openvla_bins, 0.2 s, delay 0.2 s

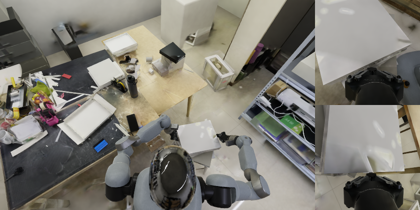R 511 266 1455, -39 -4 92, -13 -99 -9, 0. L 180 312 1426, 45 62 64, -26 78 -57, 0. Camera 1283, 0 -55 -84

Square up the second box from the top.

128 128 128 129 128 128 0 128 127 128 128 128 128 0
